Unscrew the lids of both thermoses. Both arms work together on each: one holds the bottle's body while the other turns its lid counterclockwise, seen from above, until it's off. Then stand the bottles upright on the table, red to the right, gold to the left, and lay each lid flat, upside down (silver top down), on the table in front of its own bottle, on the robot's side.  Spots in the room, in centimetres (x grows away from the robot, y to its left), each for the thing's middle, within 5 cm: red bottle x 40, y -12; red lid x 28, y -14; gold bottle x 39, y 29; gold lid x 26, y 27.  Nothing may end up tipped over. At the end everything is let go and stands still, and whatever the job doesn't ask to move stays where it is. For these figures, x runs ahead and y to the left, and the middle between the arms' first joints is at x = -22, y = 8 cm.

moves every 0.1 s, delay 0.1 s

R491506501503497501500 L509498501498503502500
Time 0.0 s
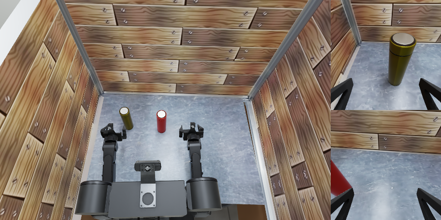C559 R538776387497538592600497504099e554786271 L423774385498536593600501501100e415786269

R482512504506494502500 L516494503496506505500
R475526502504491503500 L526488506496510507500
R469534501503489504500 L528483508497511508500
R474531501503491503500 L522484506498508507500
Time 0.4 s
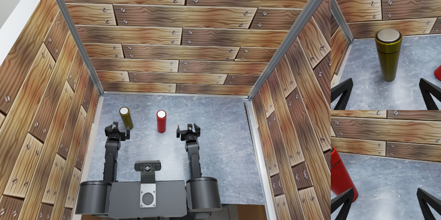C559 R531778389487527595599498514099e554786270 L431774386506544590599506491100e414786273

R475530502503491503500 L522486505497509507500
R472530502505490503500 L525487505496510508500
R475530502503491502500 L523485506498509507500
R476532502503491502500 L524485506498509507500
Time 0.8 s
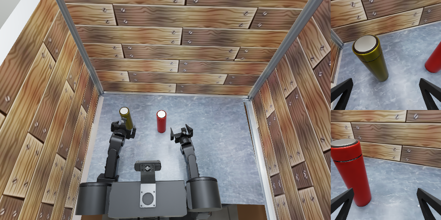C559 R519786390473516595596501528099e554786270 L441771388513551585596514476100e412784282

R476526504505490502500 L524489505496509507500
R477527505503491501500 L523488506497509506500
R488515507502496500500 L512491505498505503500
R491511507502497500500 L510496504498504503500
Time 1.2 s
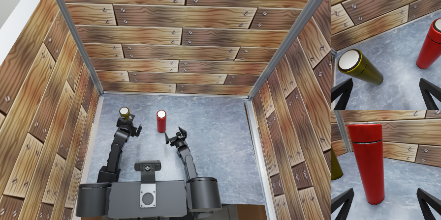C559 R510795389461509591592502539099e555786272 L450766389519556581591521464100e412783292

R488509505504495501500 L511498503497504504500
R487511506503495501500 L512495504498504503500
R492510506502497500500 L510495504499504502500
R494508505501497500500 L508497502498503502500
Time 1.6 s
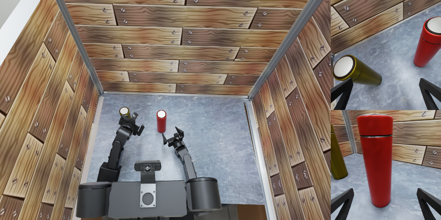C559 R505799390455504589589501545099e555786275 L454765390521560577588523458100e412781296

R495505505 L505498502498502502500
R496503505502499500500 L506497503
R496502505503498500500 L506497502499502502500
R494505505 L508498501498502502500
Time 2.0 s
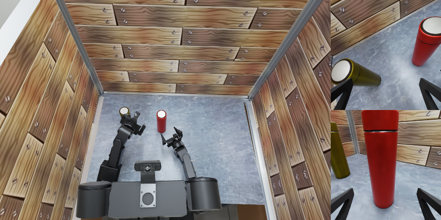C559 R503801390452501588588501548099e555786277 L456765391522562575586525455100e412780299

R495505506501498500500 L508495503499502501500
R497502505 L506497502e498496508
R499501504 L503498502e497497505
R500499504
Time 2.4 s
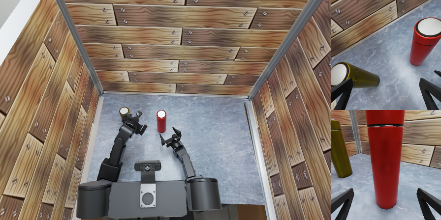C559 R501802390450501587587501550099e554786279 L458764391523563574585525453100e412780302

R500499504 L498499502
R500498504 L498499501
R500498504 L498499501
R500498503
hold
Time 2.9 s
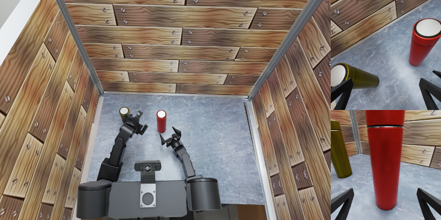C559 R501802391450500587587501550099e554786279 L459764391523563574584525452100e412779302

hold
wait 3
R496502509 L505500502498504502500
R491504517 L509499504496507505500
R486505526 L512497508495511508500
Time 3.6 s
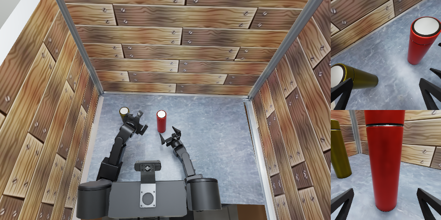C559 R501803393450501587587500550099e554785282 L460764391524566571582525449100e411778304

R483506528 L516497508493514509500
R478508526 L515499510493513511500
R480508525 L517499511493513511500e489471540
R486509519 L518500510492514511500e487466541
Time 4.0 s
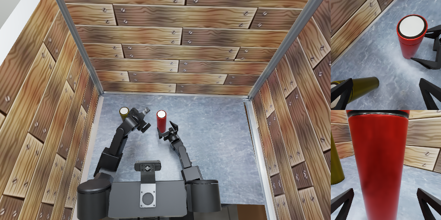C559 R496804404450500587587500550099e550784293 L467763393529576559567528431100e409771317

R489507513 L513500511492514513500
R492505505 L515501510492514511500
R493503500 L516502510492514512500
R494501499 L513503510492513513500e492445541
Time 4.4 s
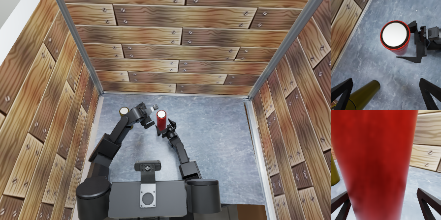C559 R494806409450501587587500550099e548783299 L475762396529586542545526415100e405755333

R495500499 L513502512493513513500e501447537
R495500499500500500460 L514503511493514513500
R494499499500500500460 L516505510492514512500
R495499499500500501460 L521505509491514510500e527458527
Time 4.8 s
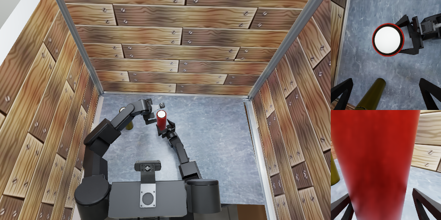C559 R493806409450501587587500550075e547783299 L479762400521594526522521405100e405735348

R499500499500500500460 L523504509492514511500e533456525
R500500499500500500460 L518503511493512511500
R500500500500500500460 L517505508493510509500
L515506506494508507500
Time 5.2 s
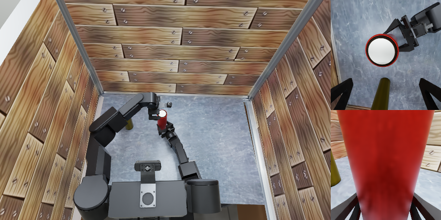C559 R492806409450501587587500550066e547783299 L487763403512599511499511401100e416720357

L511505505496506506500e526471509
L510502504497505505500e523470508
L506500505499506507500
L511502502497505504500
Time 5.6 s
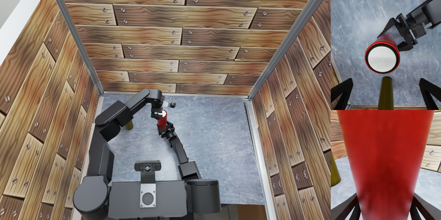C559 R492806409450501587587500550066e547783299 L489764405505600504490505401100e425710360

Re505499502 L513504500496505503500
Re505499502 L511503501497505503500e529478502
L508500502499503502500e519480502
L499498505503501505500
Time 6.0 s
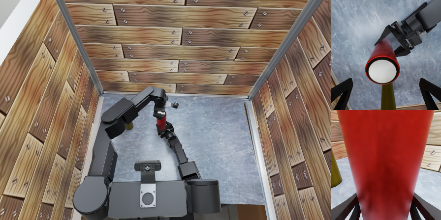C559 R491806408450501587587500550066e547783299 L493765405503600499483499401100e433705361

R501498501 L504501499
R501499501 L505503496
L505503496
L505503496
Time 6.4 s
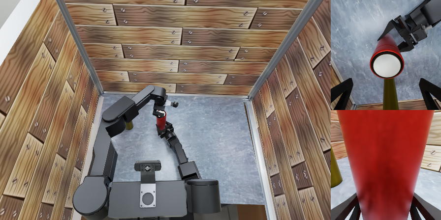C559 R491806408450501587587500550066e547783300 L492764407500600500483500401100e435702361

L505502496
L505501497
L505500498
L503500498
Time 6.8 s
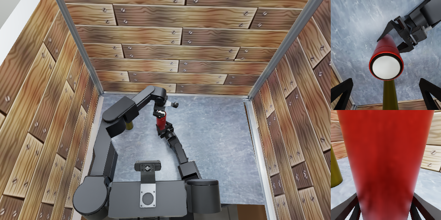C559 R491806408450501587587500550066e547783300 L492765406500600500483500401100e435703361

hold
hold
hold
hold
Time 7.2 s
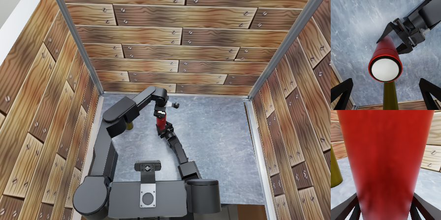C559 R491806408450501587587500550066e547783300 L493765406500600500482500402100e436703361

L498500501
hold
L499510501
L499520501
L498528500
L499530500e513503499
L500523500e513498499
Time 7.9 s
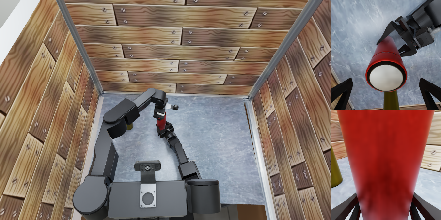C559 R491806408450501587587500550066e547783300 L493772406502600500482500402100e436706361

L495516502500500504500
L498504504
L499501503
hold
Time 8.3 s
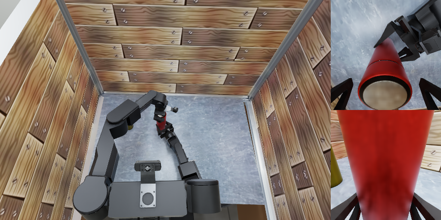C559 R491806408450501587587500550066e547783300 L493778406501600499483499402100e439706361

hold
L500500501501500500460
L500500501501500500460
L500500500500501500460
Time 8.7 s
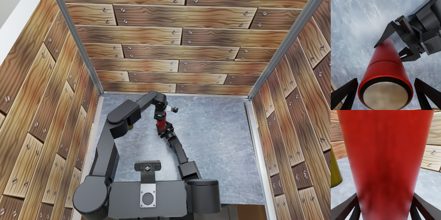C559 R491806408450501587587500550066e547783300 L493778406501600499483499402076e440706361

L499500500500500500460
L500500500500500500460
L500500500500500500460
L500500501500479500490
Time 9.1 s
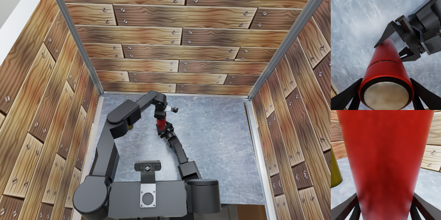C559 R491806408450501587587500550066e547783300 L493778406501600499483499402067e439707361

L500500500500458500490
R498502497 L497501496499454499490
R497501497 L497500495499455498490
R498501497 L499500496500455498490e489506499
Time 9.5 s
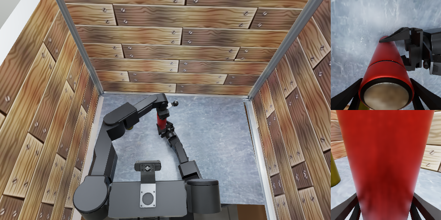C559 R492806409450501587587500550066e547783300 L494778407498600501541501409067e434711361

R499500498 L499500497500454498490e496502500
L498500498500455500490
L501500497499455499490
L502501498500453499490
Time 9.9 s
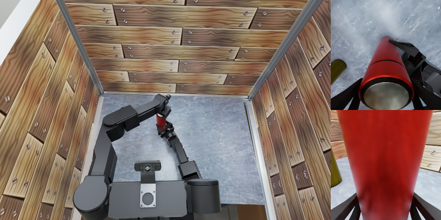C559 R491806409450501586586500550066e547783300 L493778406499600501587501451067e433712360

L502500499500453499490e520501499
L502494500499474499490e513491501
L500487502500494500490
L499482502
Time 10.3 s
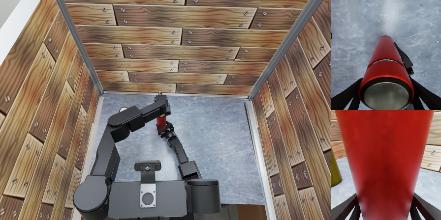C559 R491806408450501586586500550065e548783300 L493777405500600500600500508067e439713360

L499477503
L500479502e499474503
L500483501e499474503
R498501499 L497487503
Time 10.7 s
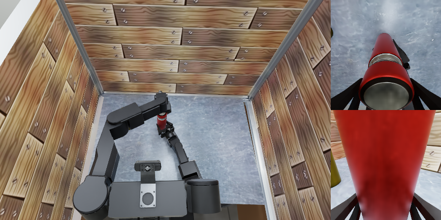C559 R492806409450501587587500550066e548783300 L494771405501600499600499509067e439707361

L498496501
L498500500
L498500500
L498500501
L498500500
L498500501
L498500501
hold
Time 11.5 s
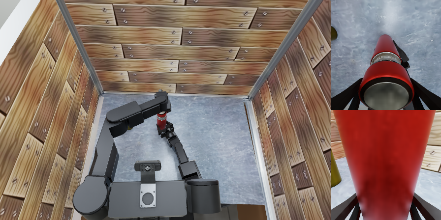C559 R492806409450501587587500550066e548783300 L494768406500600501600500508067e439703361

hold
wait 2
L500486500
L500473500
R509493505 L503472501508503495490
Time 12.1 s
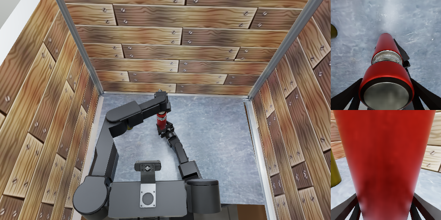C559 R492806409450501587587500550066e548783300 L494767405500600499600500509067e438703361

R517485510 L506479500514505491490e472497501
R527483516 L506495491510506489490e470511500
R539487523 L507501489509506491490
R540489527 L509502490508506491490
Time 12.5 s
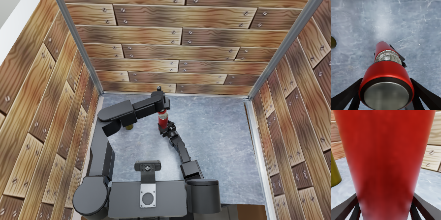C559 R496804410448502586586501551066e551782301 L494760406511598516599489503067e429702361

R538492527 L508501491509506492490
R537497524 L506499494510505492490
R539499524 L507500492509505491490
R541498526 L507501492509505490490
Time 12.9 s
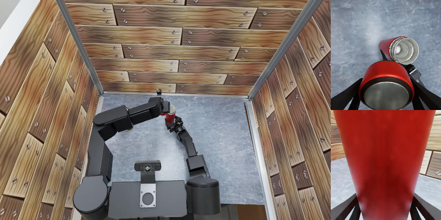C559 R508802418448501586586500552066e557778308 L496761404522593528598478495067e422710360

R541497526 L507500492510505490490
R535497523 L505500493509504492490
R530500519 L507499493510505491490
R526504517 L508498493513506488490
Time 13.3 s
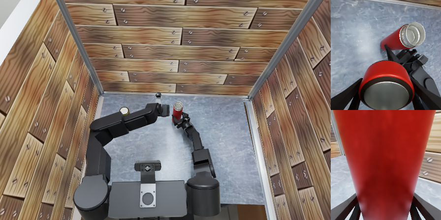C559 R520802426449501586586500551066e563772315 L498761403535585540594469485067e415721356

R518507512 L506501491513505487490
R511509508 L505503490513505488490
R504510503 L507500490513506488490
R501508504 L507499491514506488490
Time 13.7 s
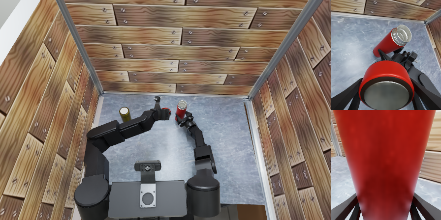C559 R526805429450500587587501550066e564769320 L502762401551568553586458470067e409733350

R501502505 L504500493514505488490e487532478
R501500505 L504502493513505488490e488531477
R501500503500500499536 L504503493512504488490
R501500503500500499536 L503502494513504489490
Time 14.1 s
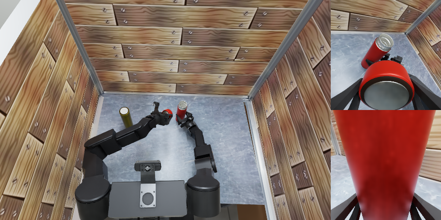C559 R527806429450500587587501550067e564768321 L505761398566545560574452453067e403744342

R501500503500500499531 L503501495513504489490
R500501503499500499511 L501505497513504489490
R507498490 L500507499513503490490
R514496477 L499510501512502491490
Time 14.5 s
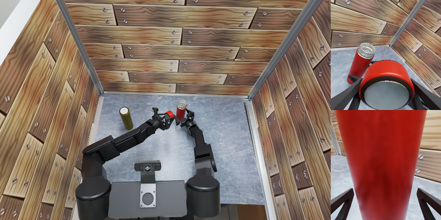C559 R527806429450501587587500550099e565769320 L508759394578518560560452436067e400751335

R517491466 L500509500510502492490
R523494462500500501500 L500510500508502494490
R520488463 L502509499508502494490
R512487477 L501509501505501497490e504508494
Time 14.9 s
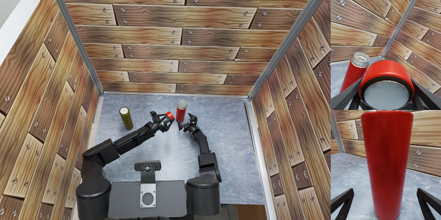C559 R532804418449502586586501551099e570773308 L508759394581496558551456426067e400755332

R506483478496499503500 L504511498505502497490
R502478474491497506500 L505506496508502493490
R502472470494496505500 L507505498508502493490
R503472472492497505500 L509508496508503493490
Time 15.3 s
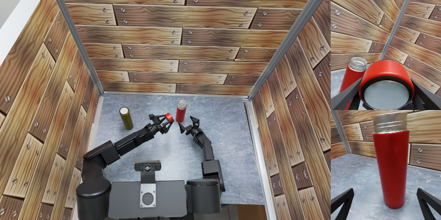C559 R533799410447507584585509553099e574775298 L508761393582486555546461421067e400757331

R499469473490496507500 L510509495509504493490
R497471477493496505500 L509511495507503495490
R498473476493497504500 L509511496507503495490
R498472473489497506500 L510509494510504492490
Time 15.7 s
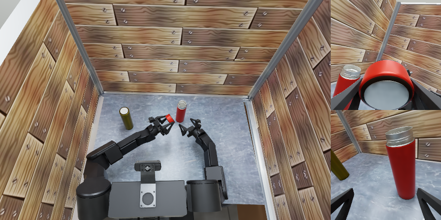C559 R532789400441517579580526555099e577776288 L510761391582467547538469413067e405758331

R498475475492497505500 L511510496508503494490
R498473477493496505500 L511511497507503495490
R499473474489496506500 L509506495510504493490
R500475476492497504500 L511507498508503495490
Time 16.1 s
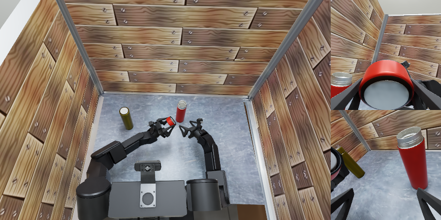C559 R531780392435525572574542553099e579776283 L511763388579451537530478407067e411759333

R497473475492496505500 L512505499509503495490
R496475475490496506500 L510503497510504494490
R498475476493497504500 L511505498508503495490
R498479479494497504500 L510505498507502496490
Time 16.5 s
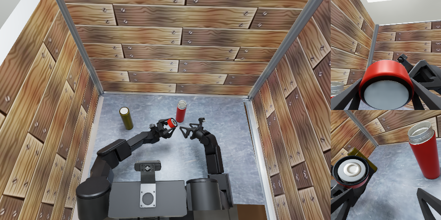C559 R530770383429530564567556549099e581775279 L513764386575439526524488404067e418758336

R499484482495497503500 L509505498506502497490
R500487486495498502500 L509503498505502498490
R501490488496499502500e500500494 L508501499504502498490
R500491489498499501500e499501494 L507500499503502499490
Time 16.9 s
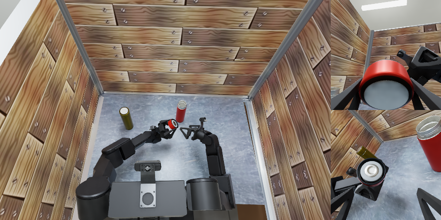C559 R529765378426532559563562546099e583774278 L514766385571432520521494402067e424757338

R500494492498500502500 L508500499502502500490
R499495491498499502500 L507499498503502499490
R500496491497499502500 L508499498503502499490
R500495491497500502500 L509499498503502499490e511501500
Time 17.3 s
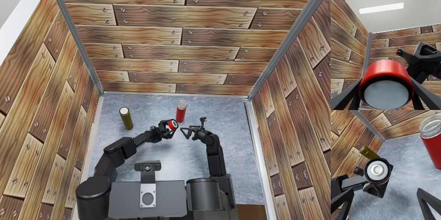C559 R529762376425533557562565545099e583774278 L515766385570430517520497402067e426756339

R500495491497500502500 L508499498503502499490e511502499
R500496492 L505497502
R501499494 L505500500
R501501495 L504501498
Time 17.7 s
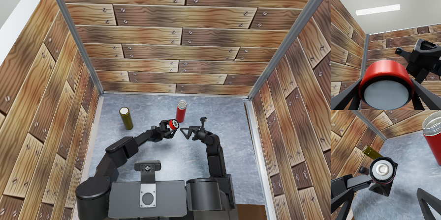C559 R528760375424533556561567543099e583774278 L516766384570429513518500402067e429756339

R501501496 L504501498
R501501496 L505501498
R501501496 L504500499
R501501497 L503500499
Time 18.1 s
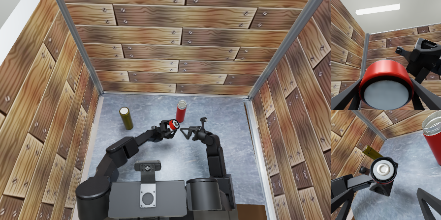C559 R529760374424533556561567543099e583774277 L516766384570430513518500402067e429756339

R501500498
hold
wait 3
R493503506
R485506512
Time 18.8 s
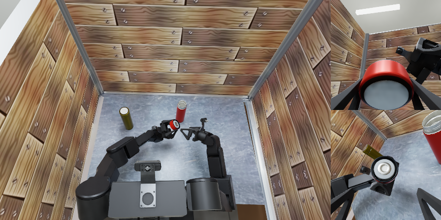C559 R529760373424533556560568542099e583774277 L517766384570429513518500402067e430756339

R476509518
R470509523
R470509523
R473510522
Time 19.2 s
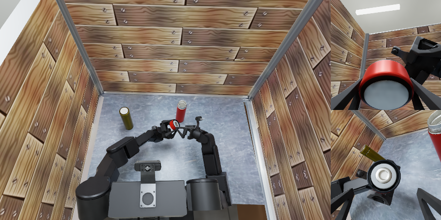C559 R521764378424534556561567542099e579776281 L517766384570429513518500402067e430756339

R479507518
R482505515
R490502510
R494500507
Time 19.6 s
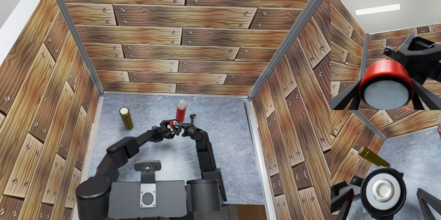C559 R515767383424534556561567542099e575777286 L517766384570429513518500402067e430756339

R496499505501499500460
R496499505501499500460
R496499505501500500460
R497499505500500500460
